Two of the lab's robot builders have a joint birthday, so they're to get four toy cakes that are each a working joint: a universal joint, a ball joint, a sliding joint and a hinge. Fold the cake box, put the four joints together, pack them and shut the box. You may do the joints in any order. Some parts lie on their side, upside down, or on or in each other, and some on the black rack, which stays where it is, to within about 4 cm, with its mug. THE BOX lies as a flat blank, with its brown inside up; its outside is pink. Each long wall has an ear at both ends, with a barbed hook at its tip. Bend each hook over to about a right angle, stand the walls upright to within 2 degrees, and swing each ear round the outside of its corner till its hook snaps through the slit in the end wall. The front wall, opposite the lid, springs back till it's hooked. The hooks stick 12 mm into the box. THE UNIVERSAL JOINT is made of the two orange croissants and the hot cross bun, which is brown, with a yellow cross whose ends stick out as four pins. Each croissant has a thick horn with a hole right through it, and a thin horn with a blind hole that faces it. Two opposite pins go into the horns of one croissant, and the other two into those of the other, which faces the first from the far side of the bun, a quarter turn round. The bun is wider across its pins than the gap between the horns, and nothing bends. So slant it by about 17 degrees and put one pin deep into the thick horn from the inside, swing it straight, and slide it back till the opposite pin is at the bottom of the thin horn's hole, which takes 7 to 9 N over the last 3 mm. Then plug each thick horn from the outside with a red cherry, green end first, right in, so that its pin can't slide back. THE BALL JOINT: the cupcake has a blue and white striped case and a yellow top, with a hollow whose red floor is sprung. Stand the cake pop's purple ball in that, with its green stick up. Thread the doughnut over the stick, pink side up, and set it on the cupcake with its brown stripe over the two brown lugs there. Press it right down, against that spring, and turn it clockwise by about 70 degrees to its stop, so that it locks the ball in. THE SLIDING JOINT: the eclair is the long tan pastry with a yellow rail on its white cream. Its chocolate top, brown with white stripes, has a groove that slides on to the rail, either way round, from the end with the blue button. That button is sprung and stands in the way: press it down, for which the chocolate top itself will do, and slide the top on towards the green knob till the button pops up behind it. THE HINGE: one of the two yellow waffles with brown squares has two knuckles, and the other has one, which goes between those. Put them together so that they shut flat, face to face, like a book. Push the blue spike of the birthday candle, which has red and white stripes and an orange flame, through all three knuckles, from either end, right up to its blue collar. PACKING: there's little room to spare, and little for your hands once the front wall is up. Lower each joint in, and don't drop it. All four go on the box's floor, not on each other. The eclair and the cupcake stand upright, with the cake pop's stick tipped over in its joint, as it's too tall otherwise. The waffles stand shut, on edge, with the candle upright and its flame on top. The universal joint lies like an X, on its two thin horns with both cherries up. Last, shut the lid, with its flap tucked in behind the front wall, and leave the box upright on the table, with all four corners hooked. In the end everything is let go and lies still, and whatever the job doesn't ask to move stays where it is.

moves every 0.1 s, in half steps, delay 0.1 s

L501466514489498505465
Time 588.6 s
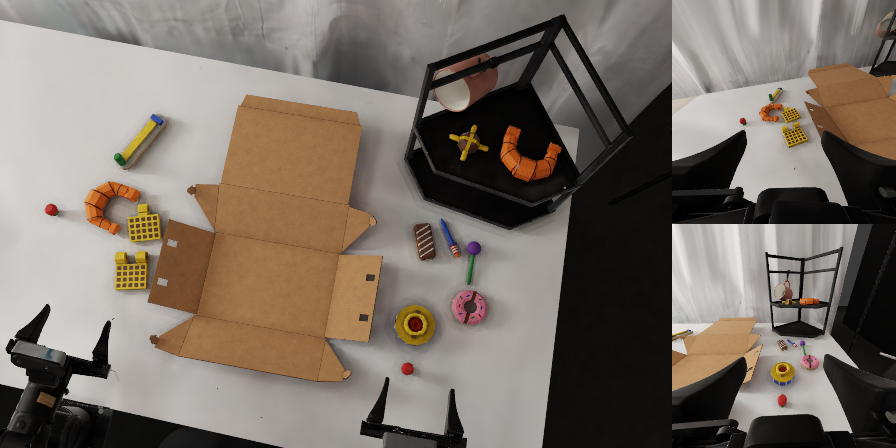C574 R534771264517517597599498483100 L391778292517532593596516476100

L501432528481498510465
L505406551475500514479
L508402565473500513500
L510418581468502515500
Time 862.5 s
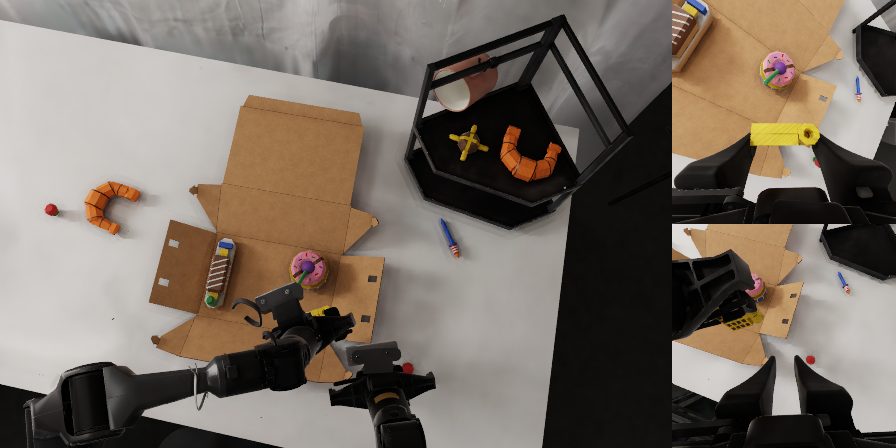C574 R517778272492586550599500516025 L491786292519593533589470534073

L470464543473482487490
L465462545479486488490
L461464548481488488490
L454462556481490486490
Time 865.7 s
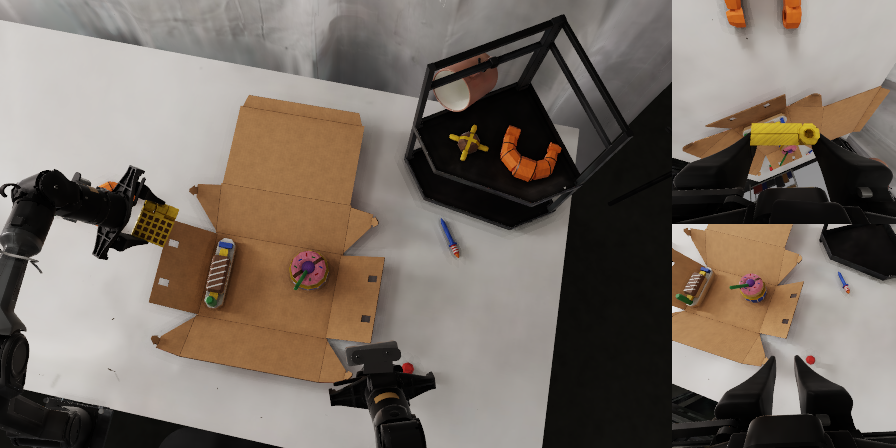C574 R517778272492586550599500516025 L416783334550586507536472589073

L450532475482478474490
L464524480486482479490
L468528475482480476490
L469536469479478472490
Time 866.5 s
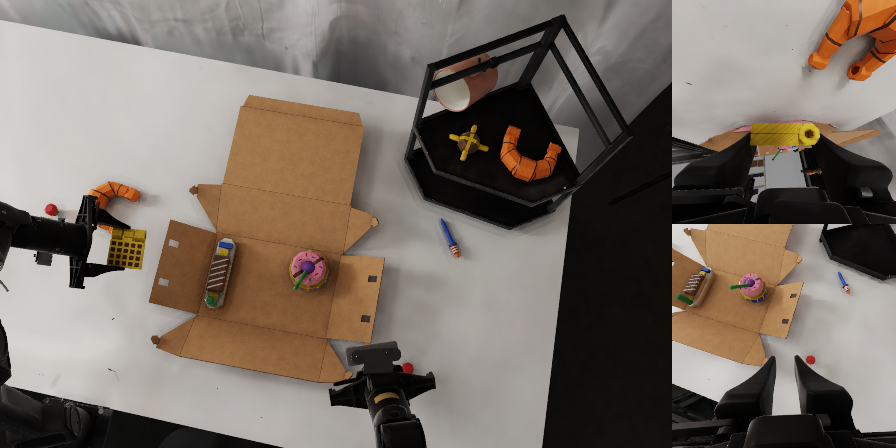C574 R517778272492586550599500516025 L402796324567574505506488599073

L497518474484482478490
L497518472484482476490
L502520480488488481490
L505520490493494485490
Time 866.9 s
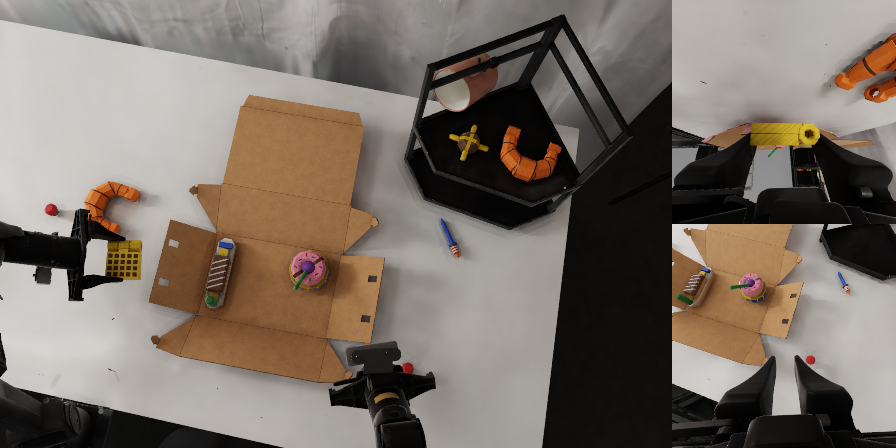C574 R517778272492586550599500516025 L400800320572570505497496600073

L508518497495498487490
L506516499497500490490
L504514500497500490490
L504514500499498490490
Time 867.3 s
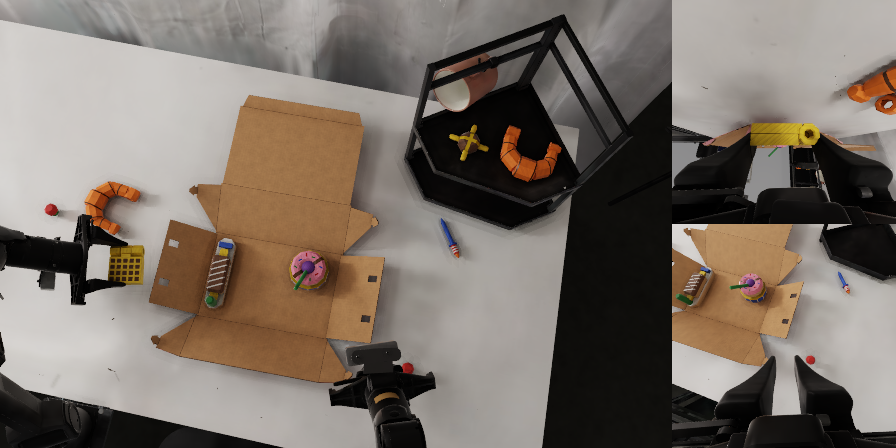C574 R517778272492586550599500516025 L400803319574567503497499600073

L504512500499498490490
L506510501499498492490
L506506501499498492490
L504502502499496494490
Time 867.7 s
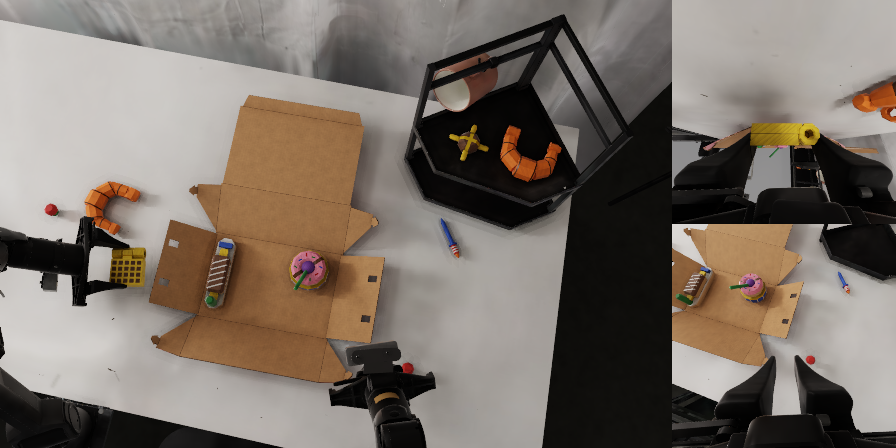C574 R517778272492586550599500516025 L400806319575566502498500600073

L504498502501496494490
L504496502501496494490
L504496502501496494490
L504498502
L504498502
L504498502
L504498502
L504498502
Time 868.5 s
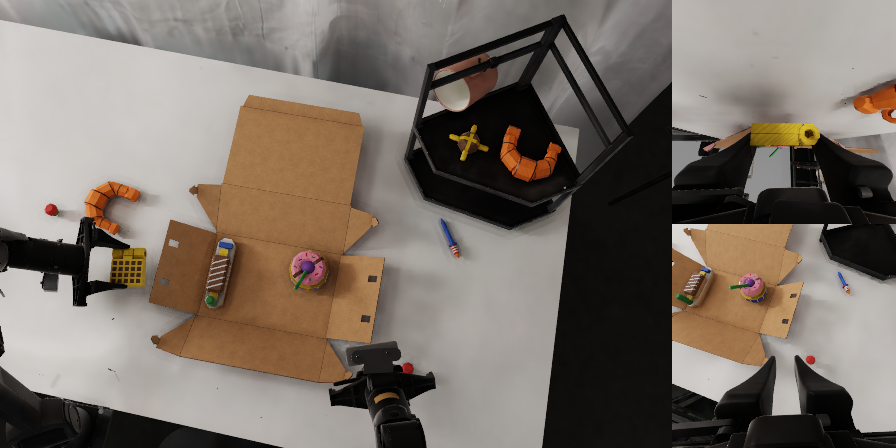C574 R517778272492586550599500516025 L400806319576565502497499600073

L504498500
L504498500
hold
hold
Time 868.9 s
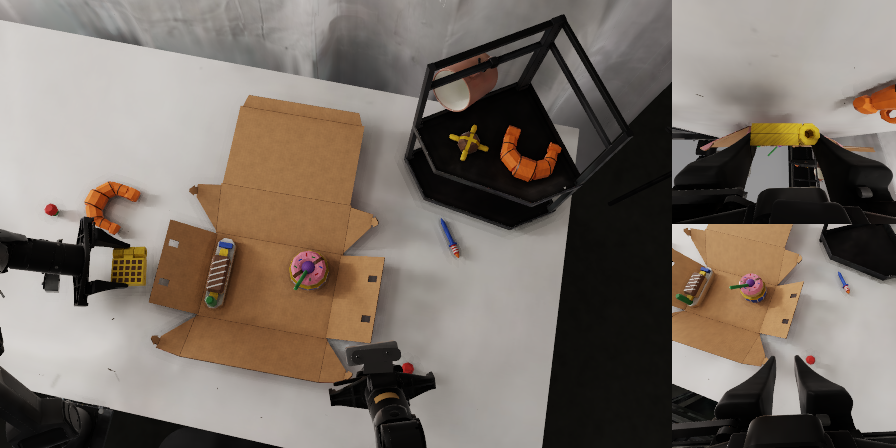C574 R517778272492586550599500516025 L401806319576564504496499600073

hold
L500504498
L500510498
L500510498
L500506500
hold
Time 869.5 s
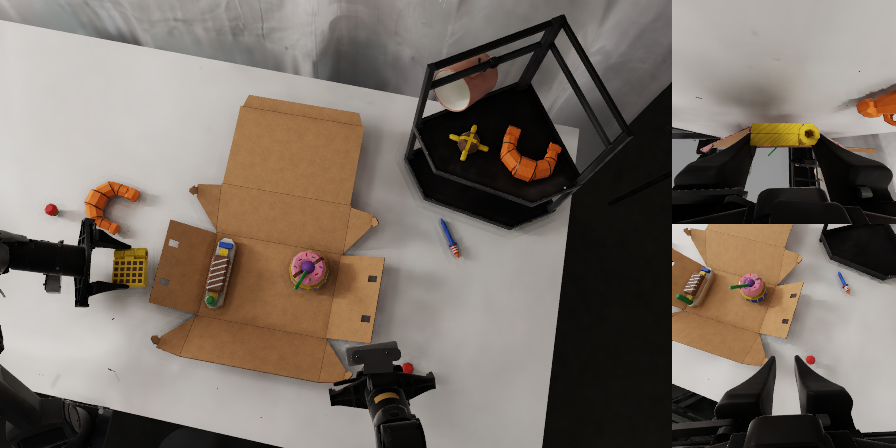C574 R517778272492586550599500516025 L401807319577564503496500600073

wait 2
L500508502
L500514502
L500518500
L500518500
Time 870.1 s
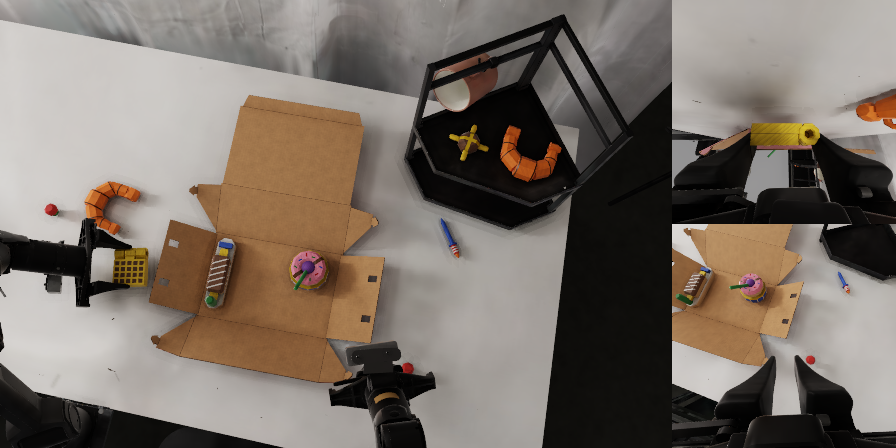C574 R517778272492586550599500516025 L401808319577564503496500600073

L500518500
L500518500
L502512500
L502514500
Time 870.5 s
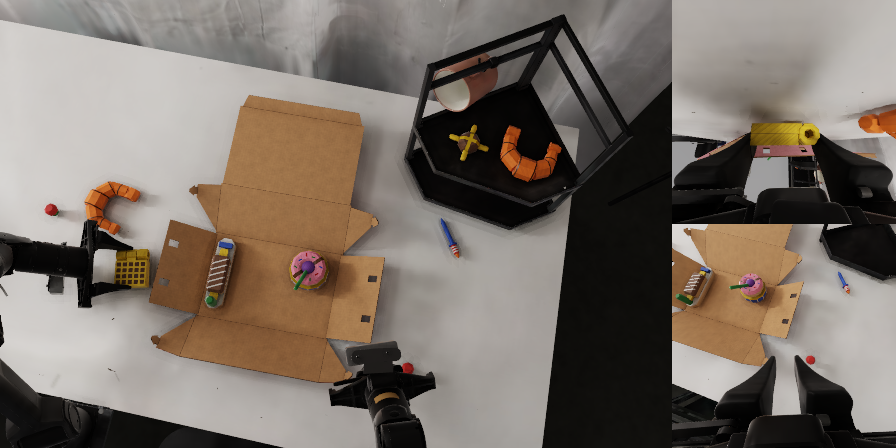C574 R517778272492586550599500516025 L401811319577564504496500600073

L502514498
L502512498
L502508498
hold
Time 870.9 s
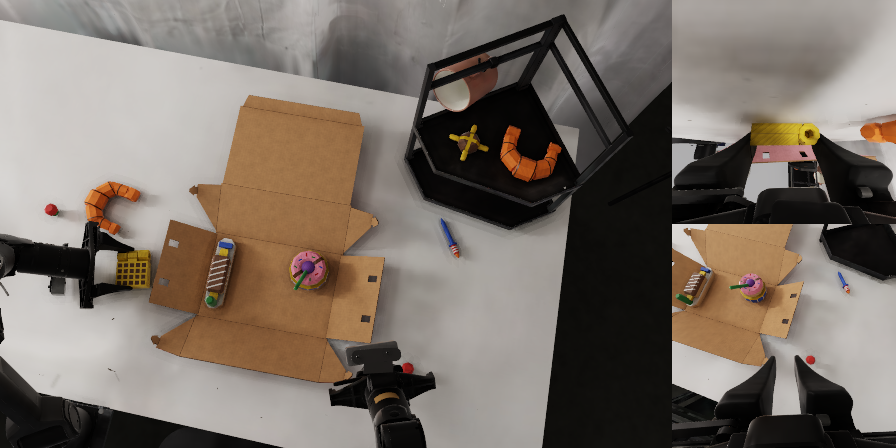C574 R517778272492586550599500516025 L401813319577564504496499600073

hold
hold
L502502498498502500517
L500502498498502500517
L500500500498500500515
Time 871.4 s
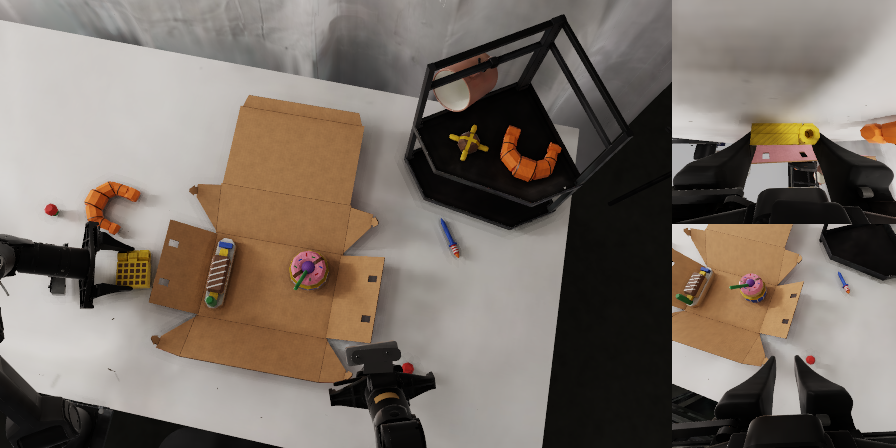C574 R517778272492586550599500516025 L401813319577564504496500600088

hold
hold
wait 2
L480484500
L462468498
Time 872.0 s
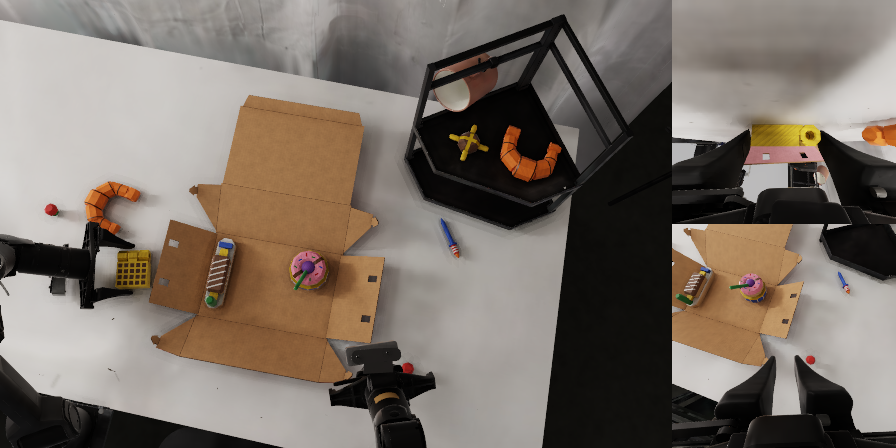C574 R517778272492586550599500516025 L401813319577564503496500600089

L444452499503498506500
L432440497507492515500
L456458500507494515511
L482482500503496510511
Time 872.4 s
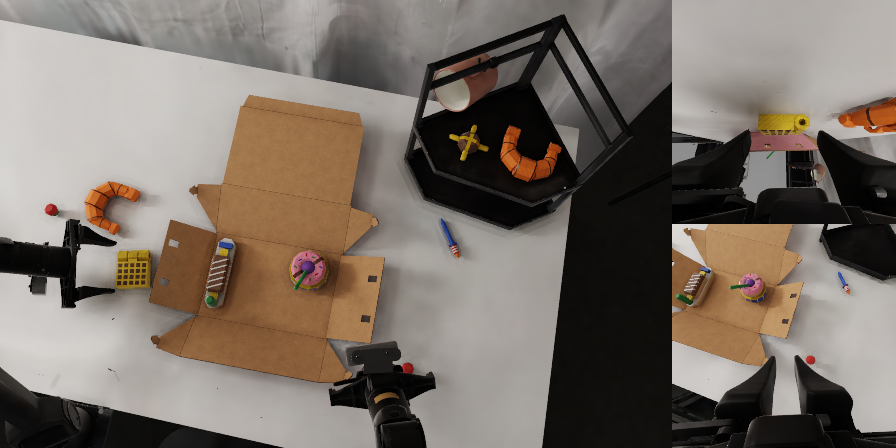C574 R517778272492586550599500516025 L391806319574567507492498600094

L496496500501498506506
hold
hold
hold
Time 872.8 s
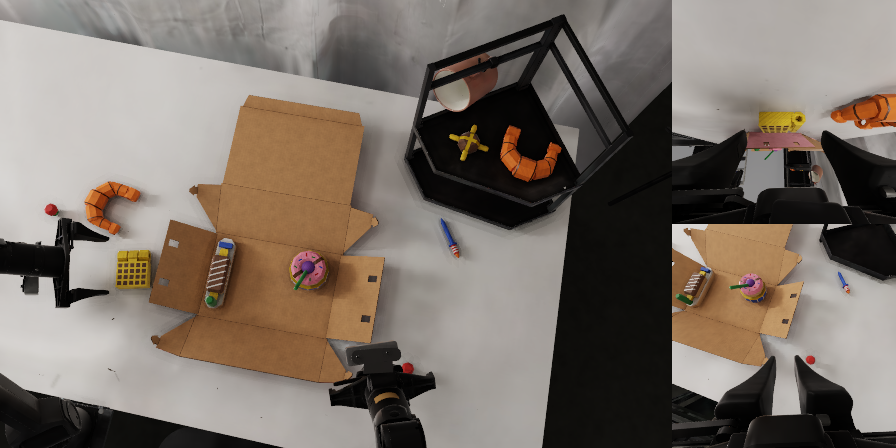C574 R517778272492586550599500516025 L391806319573568508491497600100

hold
hold
hold
hold
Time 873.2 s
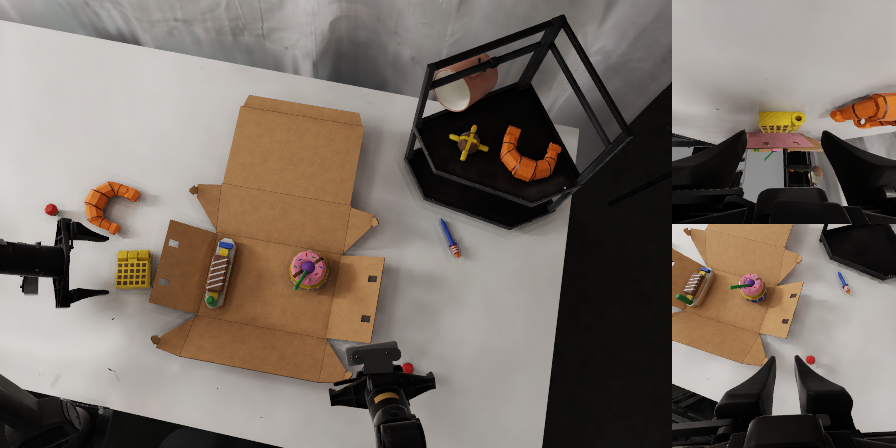C574 R517778272492586550599500516025 L391806319572569509491497600100

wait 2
L516512502497504494500
L530520501495506489500
L538526502495508485500
L534524505495506485500
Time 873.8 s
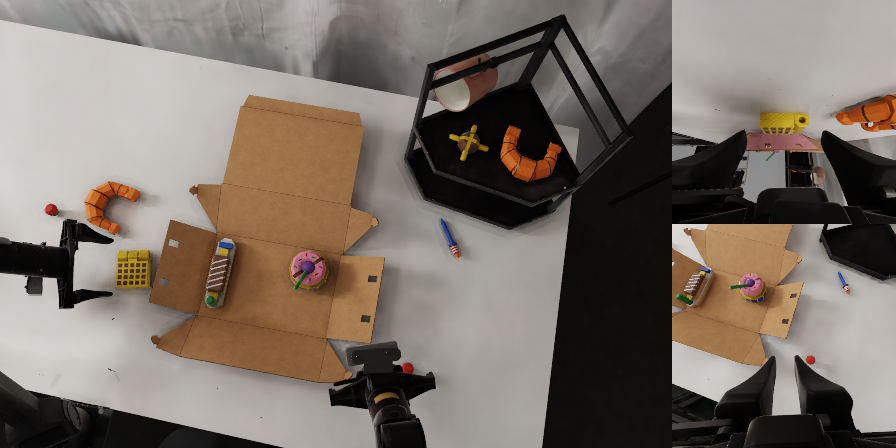C574 R517778272492586550599500516025 L394808318574567505494500600100

L527520507499502490500
L524516506501500494500
L519514508
L514512505
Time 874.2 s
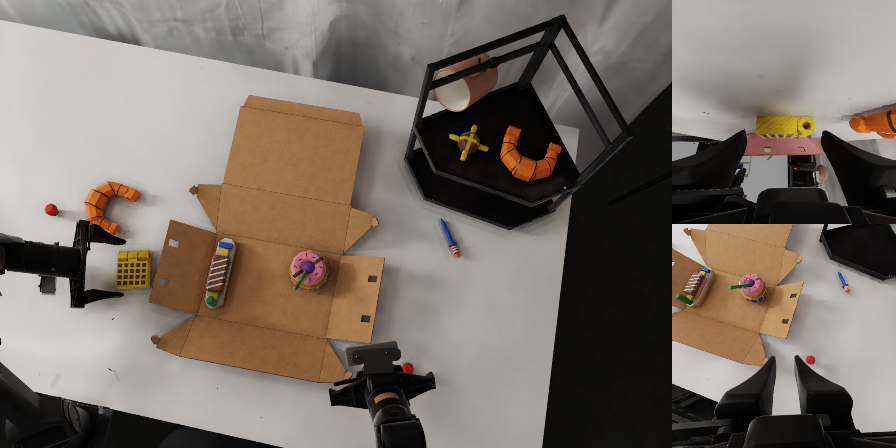C574 R517778272492586550599500516025 L398810319576565503495500600100

L512512503
L514514503
L516516502
L514516501
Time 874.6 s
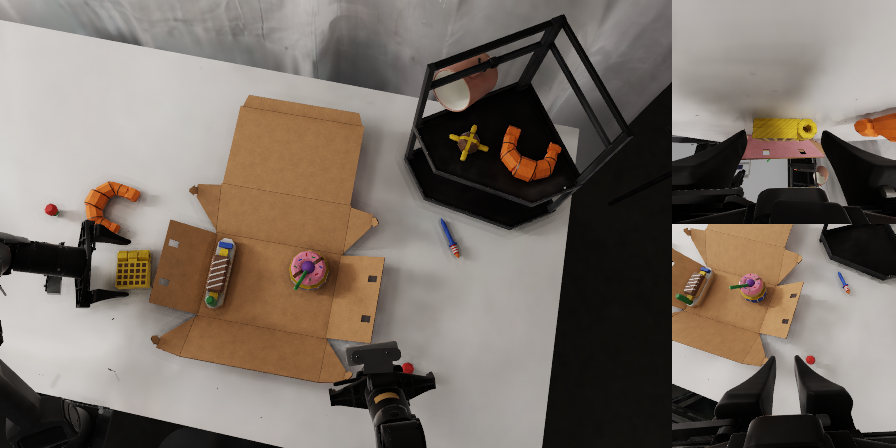C574 R517778272492586550599500516025 L400812319576565503495500600100

L510512503
L506508503
L504506502
L502504502
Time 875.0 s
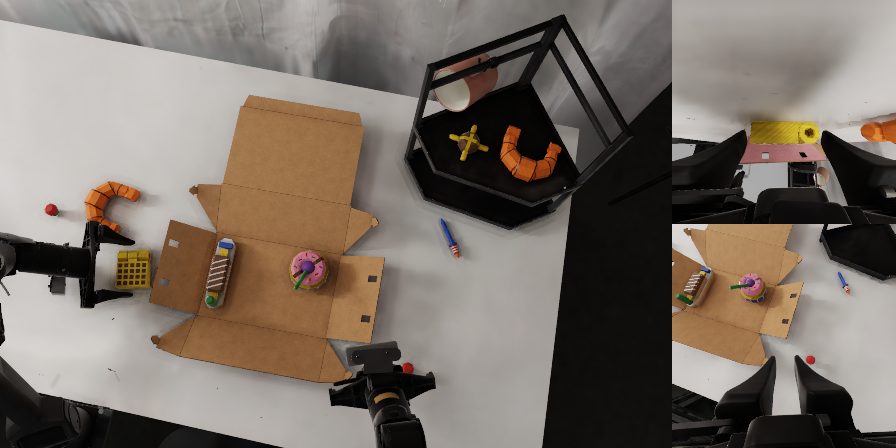C574 R517778272492586550599500516025 L401813319576565503495500600100

L502504502
L502504500
L502504500
L502506502
L502504502
L502504502
L502504502
L502504502
L502504502
L502504502
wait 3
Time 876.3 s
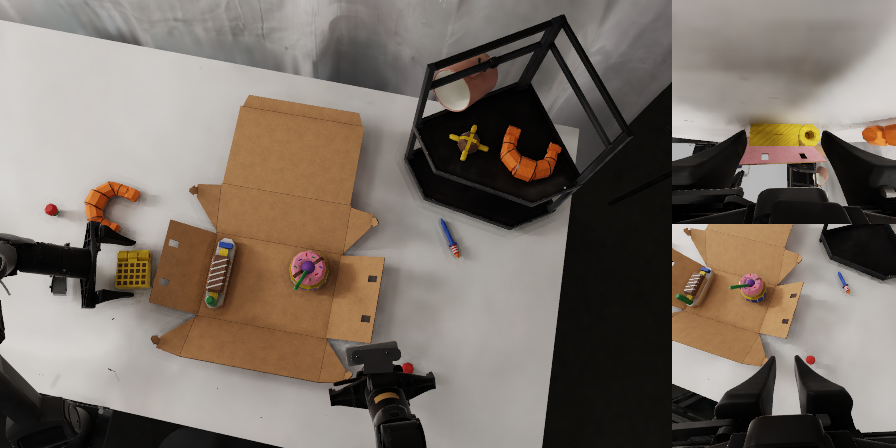C574 R517778272492586550599500516025 L401813319577564504495501600100

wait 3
L500500500500500500460
L500500500500500500460
L500500500500500500460
L500500500500500500460
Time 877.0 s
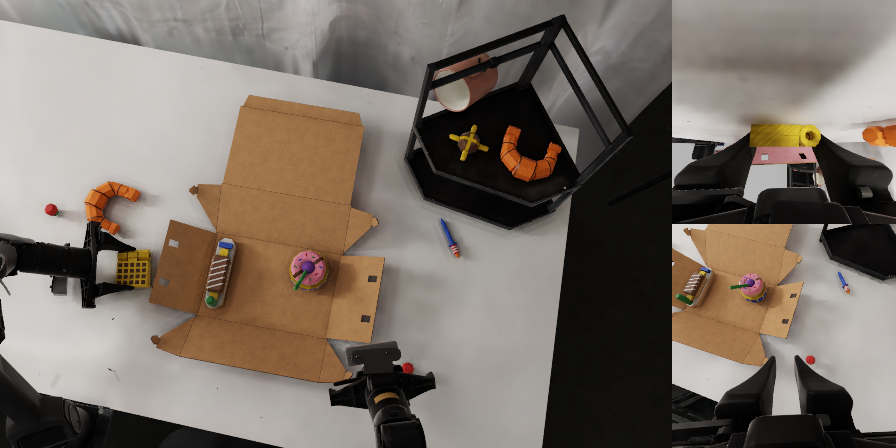C574 R517778272492586550599500516025 L401813319577564504495501600073

L500498500500500500460
L500498500500500500460
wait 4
L500470500
L500440500
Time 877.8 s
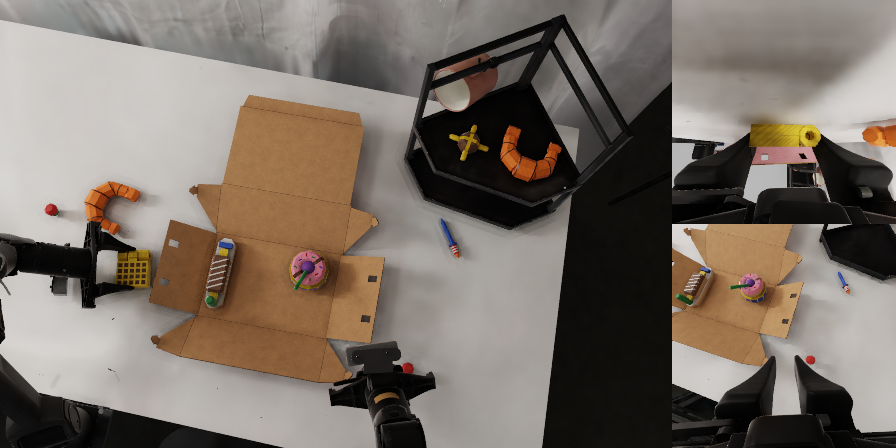C574 R517778272492586550599500516025 L401813319577564504495501600073

L501426514512504501490
L501424526526510505490
L502432540537514510490
L504434545545516512490
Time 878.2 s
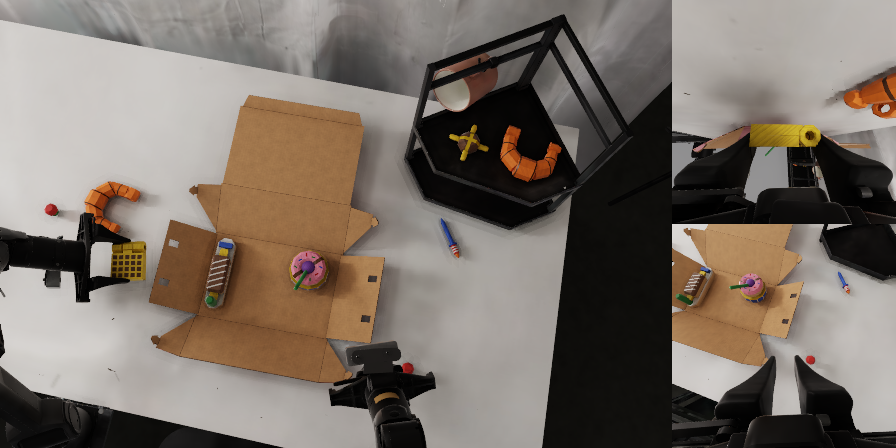C574 R517778272492586550599500516025 L401803323575565509496491600073

L507432547547518513490
L509430549549518513490
L513426550551516515490
L517424548551516515490
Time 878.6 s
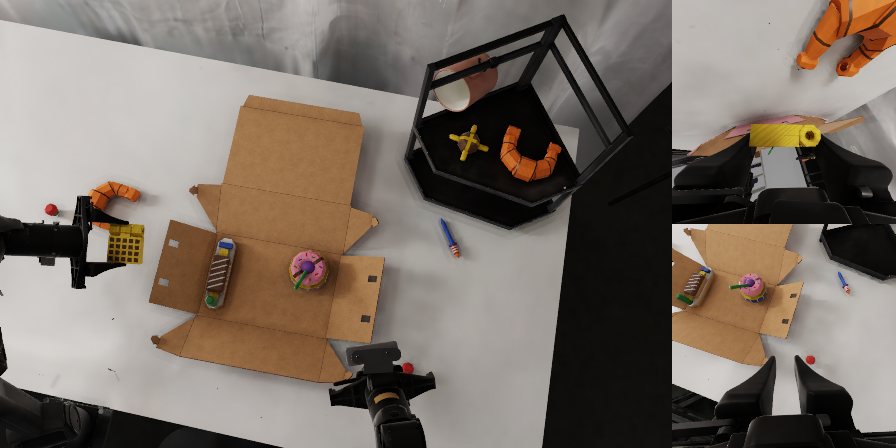C574 R517778272492586550599500516025 L403793329572567517508468594073

L524420545551518515490
L528418541549520515490
L537414536549520515490
L543410530549522517490
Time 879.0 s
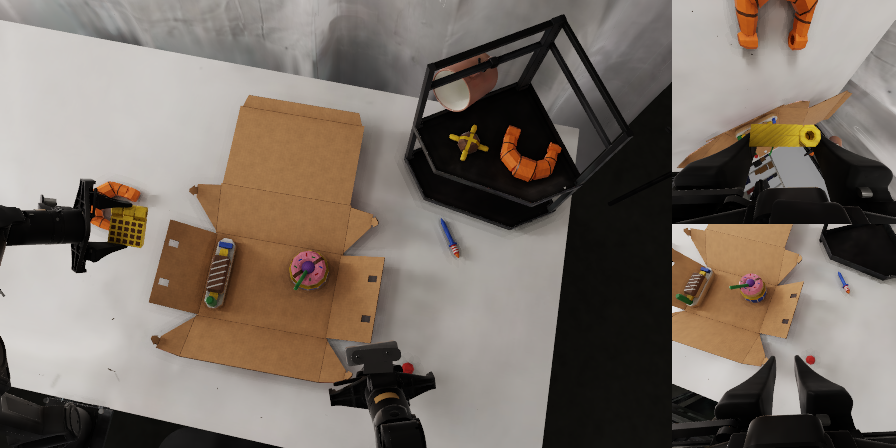C574 R517778272492586550599500516025 L407782335570567525521447582073

L558408522547524517490
L569406513547526517490
L574422499537526516490
L575436491529524515490
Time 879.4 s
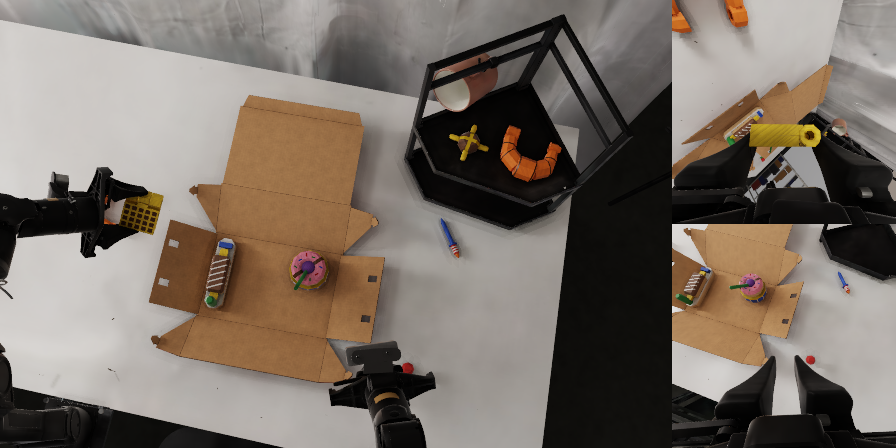C574 R517778272492586550599500516025 L419769337569566529537433564073

L574446487523522514490
L549460493517514510490
L550470487513510509490
L558478480509512511490
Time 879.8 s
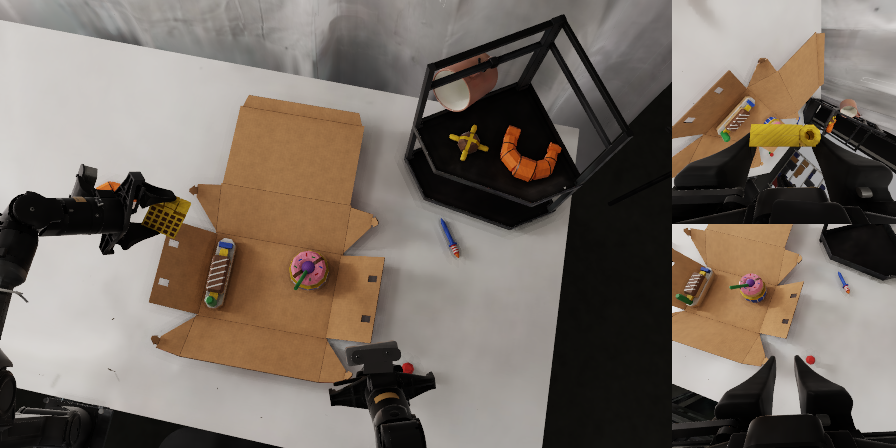C574 R517778272492586550599500516025 L430764333569568525548431554073

L569480473505514513490
L554480479505510509490
L550488477503506510490
L555498471499506512490
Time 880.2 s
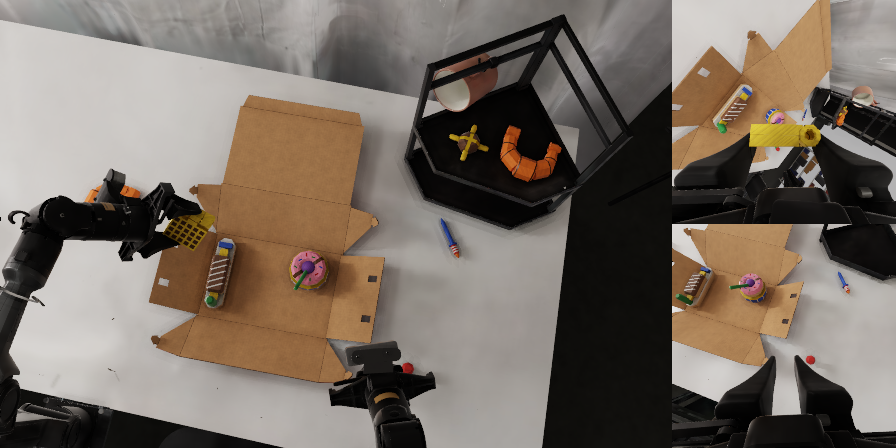C574 R517778272492586550599500516025 L440764327567572518556435551073

L562502466497508514490
L547498474499506510490
L545510474497504512490
L547522468495504514490
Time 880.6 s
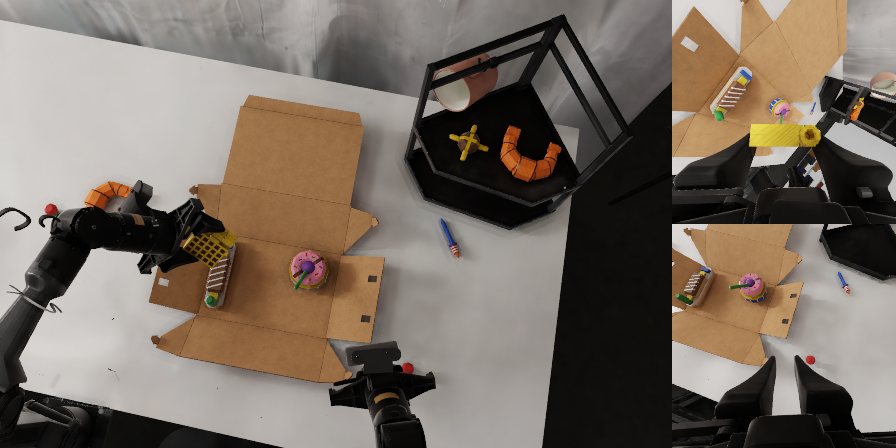C574 R517778272492586550599500516025 L449766320562577511564441550073

L554530463492502517490
L543520474495502514490
L539522474498502516490
L539528468502504518490
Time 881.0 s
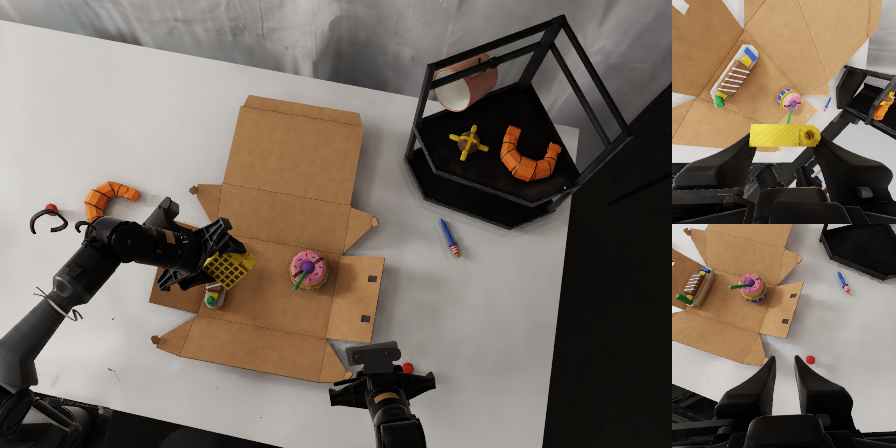C574 R517778272492586550599500516025 L456771312555583504570451552073

L544536458502504522490
L535526471502502516490
L533528473506504521490
L535534471512506525490
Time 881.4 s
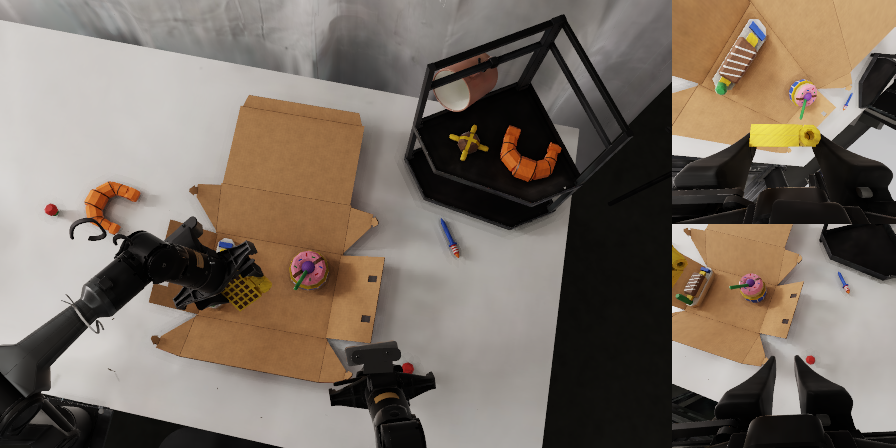C574 R517778272492586550599500516025 L462778304544590500578462550073

L535534471514508525490
L533538471519510528490
L533540475527512529490
L532540483535516530490
